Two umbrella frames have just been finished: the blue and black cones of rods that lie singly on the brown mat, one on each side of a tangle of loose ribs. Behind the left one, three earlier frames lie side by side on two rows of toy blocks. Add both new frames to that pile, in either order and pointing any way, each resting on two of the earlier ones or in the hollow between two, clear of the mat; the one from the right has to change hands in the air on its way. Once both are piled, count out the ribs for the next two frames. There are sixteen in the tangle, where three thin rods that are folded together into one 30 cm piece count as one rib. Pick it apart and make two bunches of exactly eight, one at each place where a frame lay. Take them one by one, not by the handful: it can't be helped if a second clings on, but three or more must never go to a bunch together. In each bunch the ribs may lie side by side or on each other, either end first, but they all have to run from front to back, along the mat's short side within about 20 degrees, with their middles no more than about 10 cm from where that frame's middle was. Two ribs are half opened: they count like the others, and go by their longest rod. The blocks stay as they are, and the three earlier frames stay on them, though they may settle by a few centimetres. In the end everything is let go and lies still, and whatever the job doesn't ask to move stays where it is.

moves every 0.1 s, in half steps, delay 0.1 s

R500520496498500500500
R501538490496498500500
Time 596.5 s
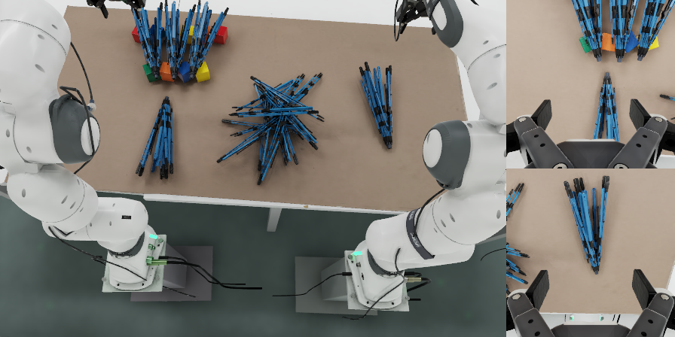C568 R614693431501600498600499496087e606641315 L409691441498600499600502499088e403640324

R502584478488496501500
R504620470482496499500
R505652460474492500500
R509670455468490500500
R511678453466488498500
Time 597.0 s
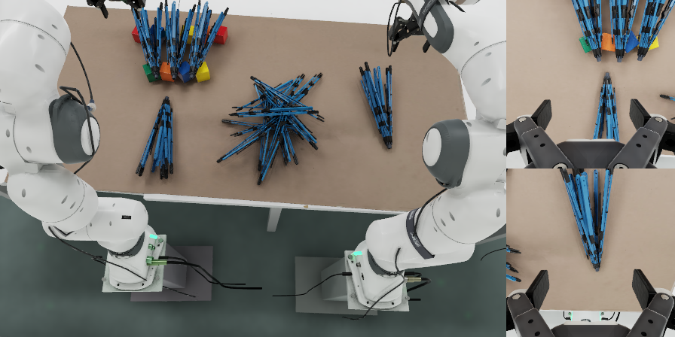C568 R614710426500599487600500498087e606642317 L409691441498600499600502499088e403640324

R513680453464488499500
R515668457468488498500
R517656459470488498500
R517634463480490497500
R515616463490492497500
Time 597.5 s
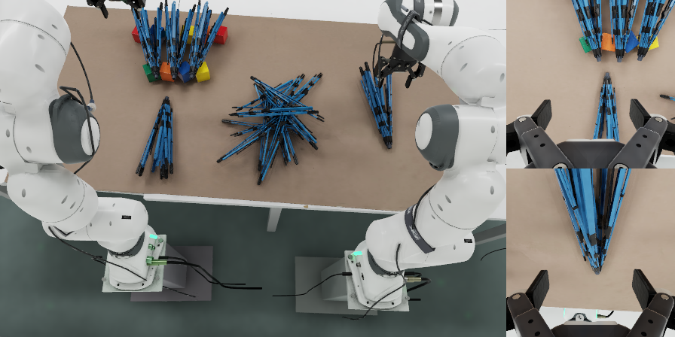C568 R614744417500594465600501502087e606646327 L409691441498600499600502499088e403640324

R516586469498492496500
R514560469500494496500
R514528477502494498500
R513508485502494498500
R513498491502494498500
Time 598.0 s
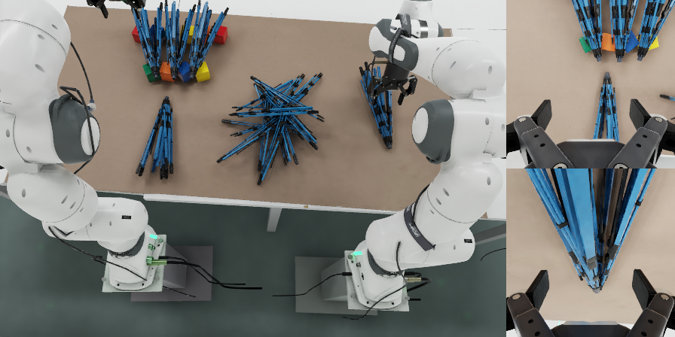C568 R615759413500592462600501503087e606648331 L409691441498600499600502499088e403640324

R512492493502496498500
R512492493502496498500
R512492493502496498500
R512492493
R508494493
R504496494
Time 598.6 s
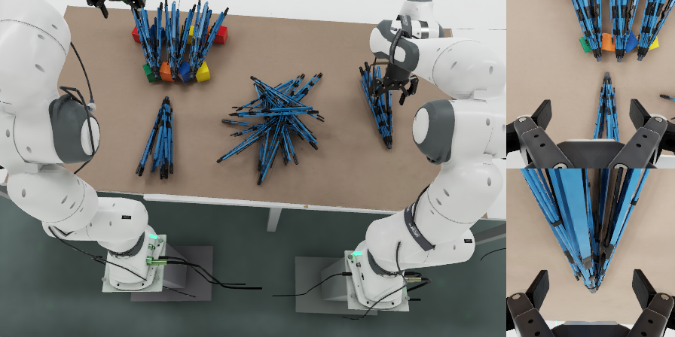C568 R616759413501592462600501505087e606648330 L409691441498600499600502499088e403640324

R500498496
hold
hold
hold
hold
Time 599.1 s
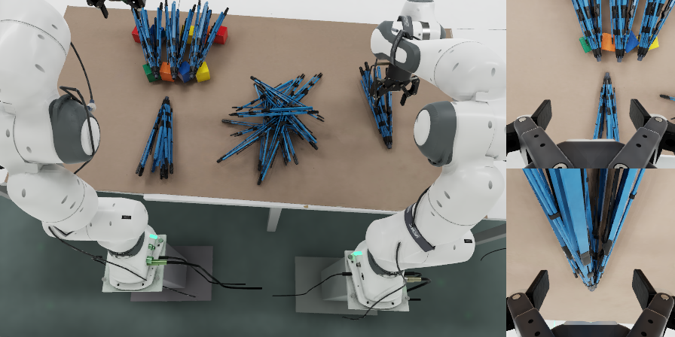C568 R616758412502593462600500505087e606647329 L409691441498600499600502499088e403640324

R500516496
R499530490
R499544484
R501552482
R501554480
R501556482
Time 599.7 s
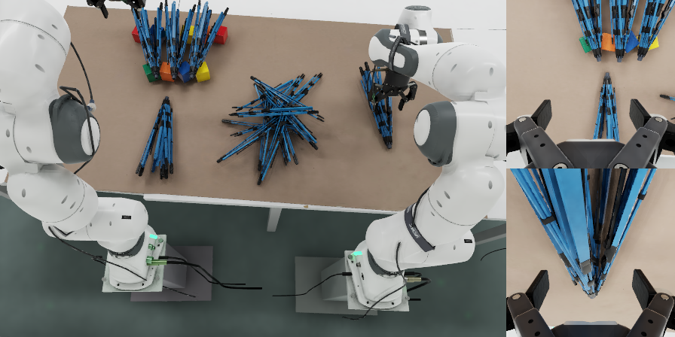C568 R616764409502593463600500506087e606647329 L409691441498600499600502499088e403640324

R501552484
R503550486
R504536494
R504524500
R504514506
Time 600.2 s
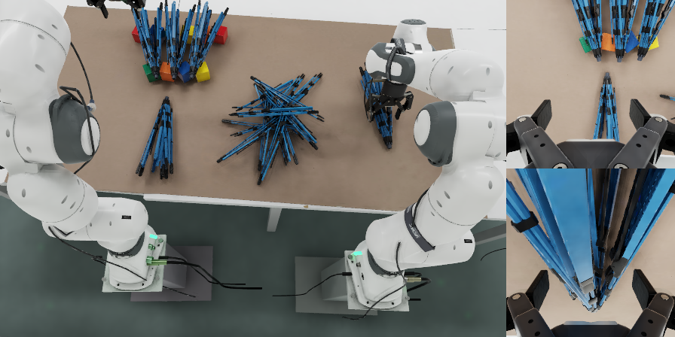C568 R616772405502593463600501506087e606647329 L409691441498600499600502499088e403640324

R505510510
R505510510
R503508510
R503508510
R501504510
R501500508
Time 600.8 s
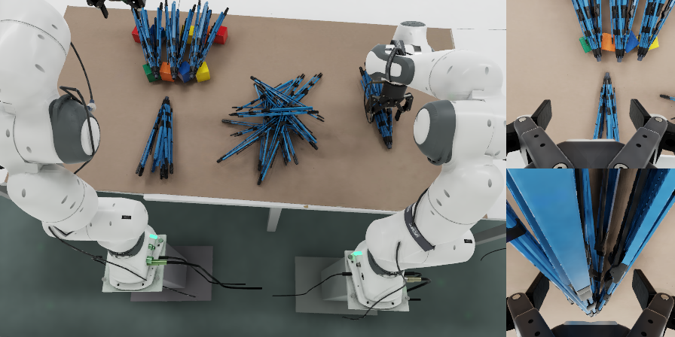C568 R617773406502593463600501506087e607647330 L409691441498600499600502499088e403640324

R500498506
hold
R500496498
R500496494
R500496494
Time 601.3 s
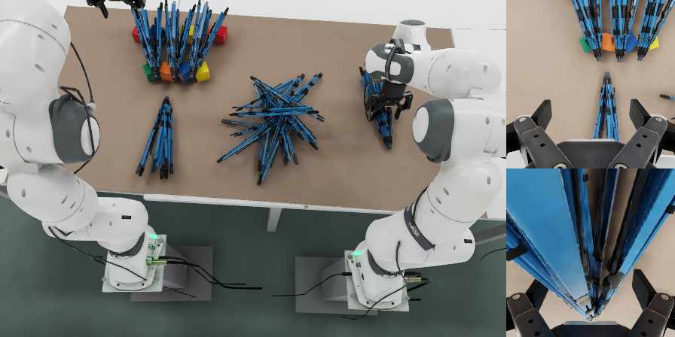C568 R617774407502593463600500506087e607648331 L409691441498600499600502499088e403640324

R500496494
R500496496
R500498498
R500498498
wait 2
R498498498500500498460
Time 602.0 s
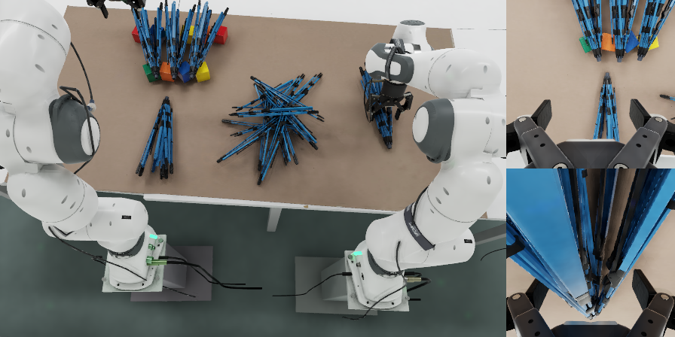C568 R617773407502593462600500505087e607648331 L409691441498600499600502499088e403640324

R498496498500500498460
R498496498500500500460
R498498500502498500460
R498498500502498500460
R498498500502498500460
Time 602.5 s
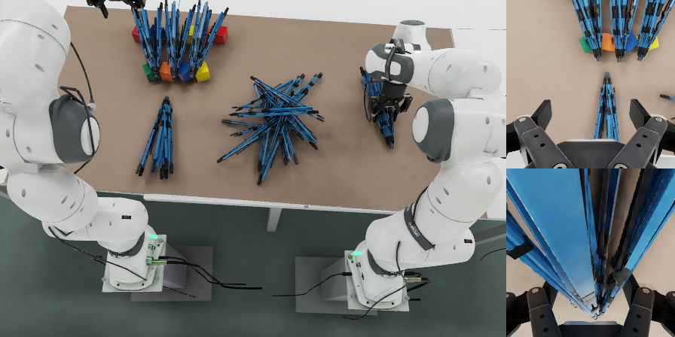C568 R617773406502592462600500505067e607648331 L409691441498600499600502499088e403640324

R498480500502498500460
R498460500
R492430501
R486404501500502500490
R459386509502512500490 L520498497502504500500
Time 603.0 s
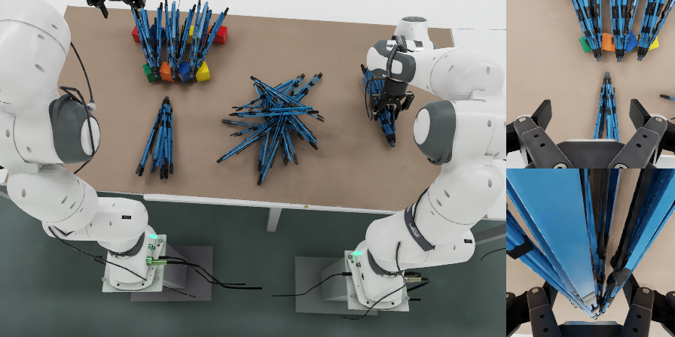C568 R617768407502593462600500505067e606647329 L409691441498600499600502499088e403640324

R431376519504522500490 L540496493502508498500
R394376530504530500490 L583492486506522496500
R364380536504534504490 L619488479508532493500
R349400541504552504490 L654482471513548489500
R345420545506570504490 L672480462515560487500
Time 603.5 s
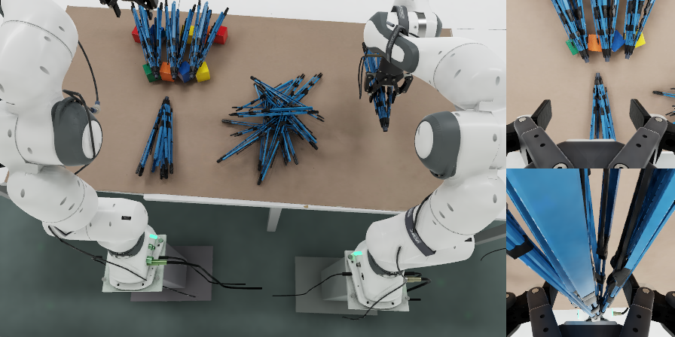C568 R603745410501593464599496490067e604644322 L421690441499600501599501488088e404640323

R341432549506578504490 L677480453519570485500
R335434550506580504490 L675480451519576483500
R329430552506580504490 L671482450521578482500
R323428555506578506490 L667484452521580482500
R322428559506576506490 L667484454521578482500
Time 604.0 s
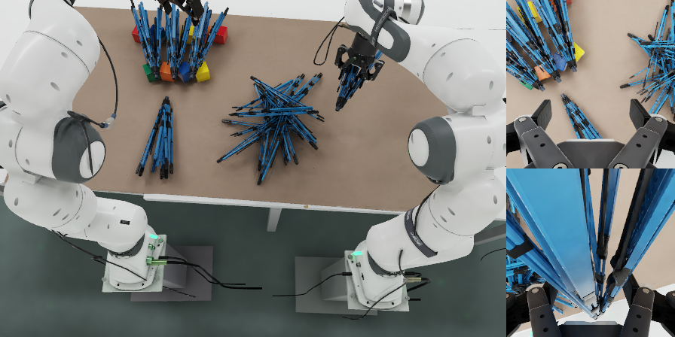C568 R574731418488596473583495444067e600644322 L456686435511599509583496445088e408639318

R322430561506574506490 L669484456519578483500
R326432565506568506490 L669484458519572485500
R326436567504564506490 L670484462517566485500
R342446565503552508490 L654498473513554487500
R356456564503542508490 L639510484509544489500
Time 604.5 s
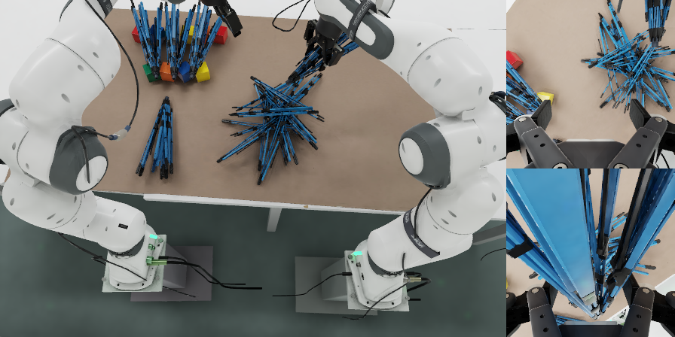C568 R544716426481597486550497414067e595644322 L488683427524596513549499413088e411639317

R388472556501528510490 L612542502505530492500
R413482550499520508490 L593570513501518492500
R445494540499512508490 L572588521500510494500
R466498530499508508490 L554598520500506496500
R477502520498504506490 L539588515
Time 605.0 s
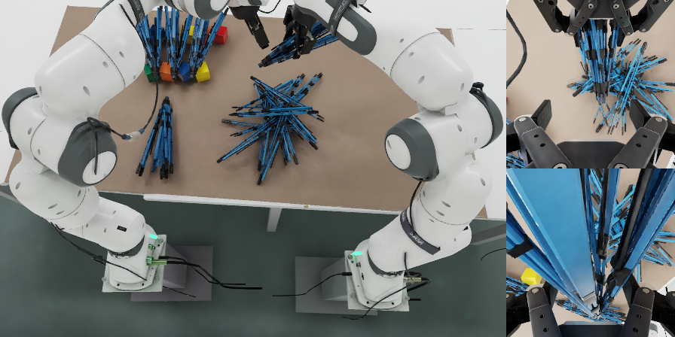C568 R528711432479597491536500407067e591648328 L507694426530595511536500407088e415641323

R483502515498502506490 L529574508
R483502513498502506490 L522562504
R483502511496502506490 L520556505
R485502511496502506490 L518552505
R486502507496500506490 L517550507
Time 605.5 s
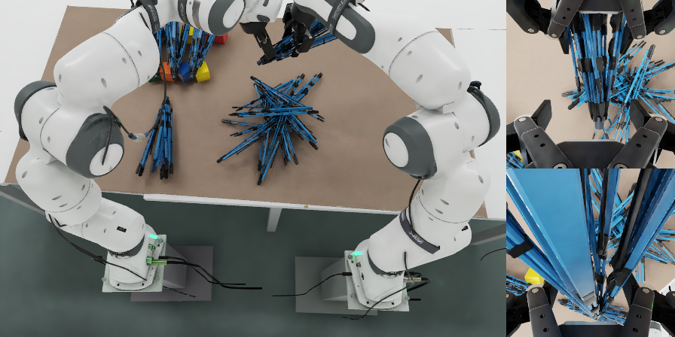C568 R527711433478597492535500406067e590649329 L512707428531595510536498407088e417643327

R490502505 L512534505
L506520504
L504508504
R504496496
R504498496
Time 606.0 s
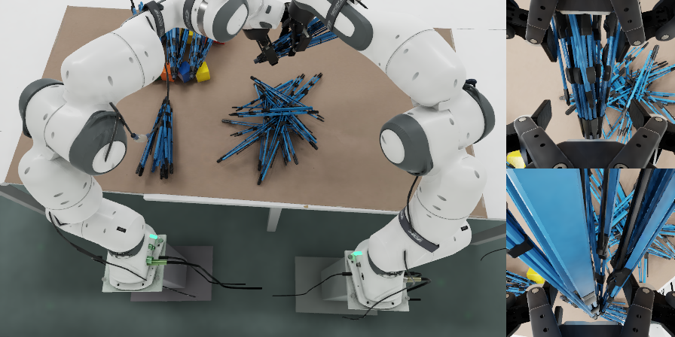C568 R525711434476597490535499406067e589650331 L514712428531595509535497407088e418643329

R504498498
R506500498
R506500498
R504500498
R504500498
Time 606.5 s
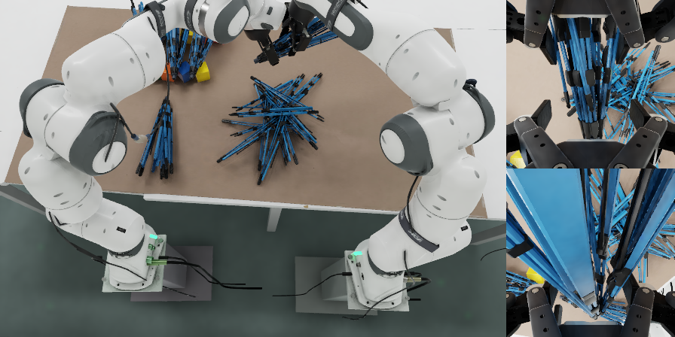C568 R525711434476597490535499406067e589650331 L514713429531594511535500406088e418643329

R504500496
R504500496
R504500496
R502500496
R502500496
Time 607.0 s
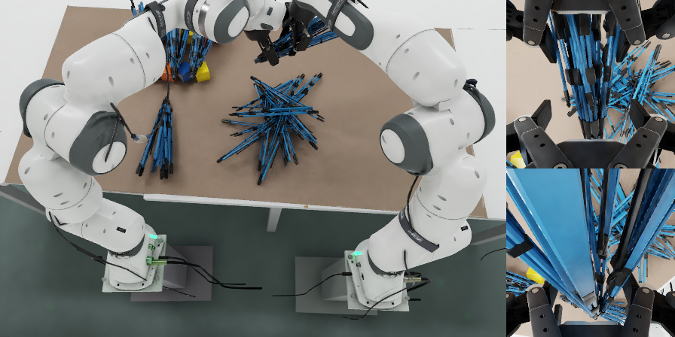C568 R525711435476597490535499406067e590650331 L514713429531595511534500406088e418643329

R502500496
R502500496
R502500496
hold
hold
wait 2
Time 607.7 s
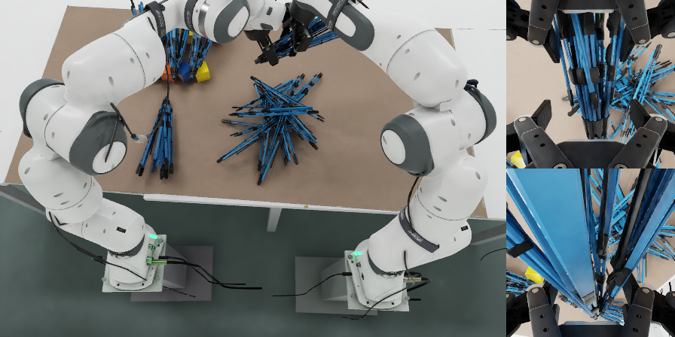C568 R526711434476597490535499406067e590650331 L514713429531595511534500406088e418643329

hold
hold
L498498498500500500460
L498498498500500500460
L498498498500500500460
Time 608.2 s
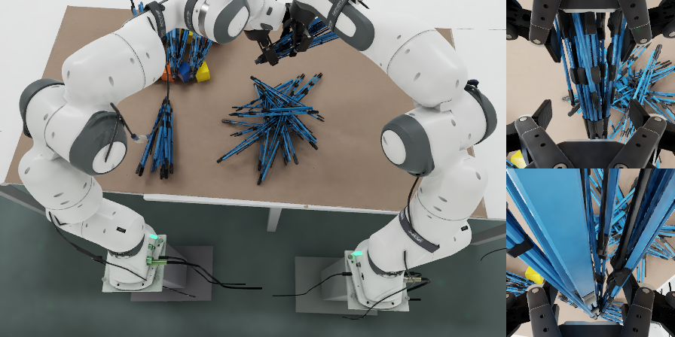C568 R526711434476597490535499406067e590649331 L514713429531595511534500406079e418643329

L500498498500500500460
L500498498500500500460
L498498500500500500460
L498498498500500500460
R498500498500500500521 L498498498500500500460
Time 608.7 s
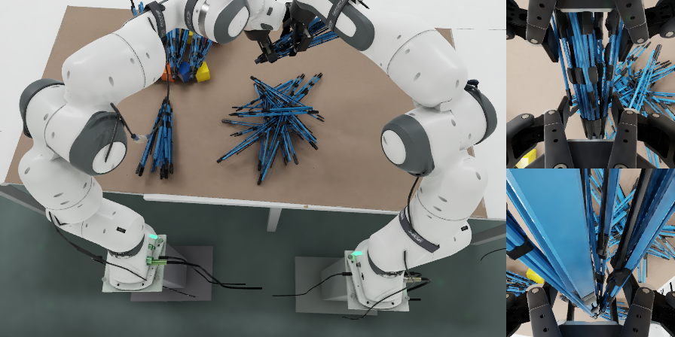C568 R526711434476597491535500406067e590649331 L514713429531595511534500406051e418643328

R498500498500500500521
R504482500500500500521
R508464501500500500516
R517428507
R525400510
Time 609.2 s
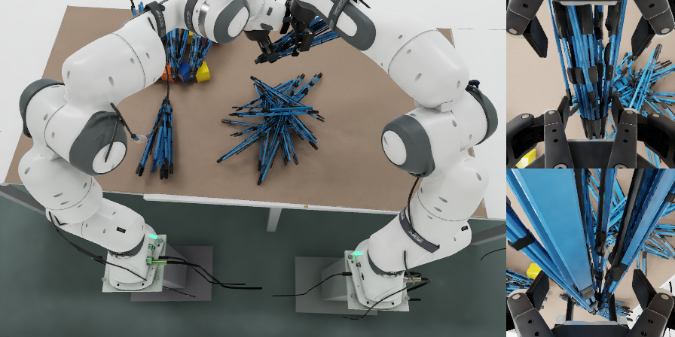C568 R526709434475597491535500406087e590649330 L514713429531595511534500406051e418643328

R534396504
R540406497
R554444464502490496500 L480506507500494500490
R565476433504478494500 L461516515500490500490
R585504396507462491500 L418532534502474498490
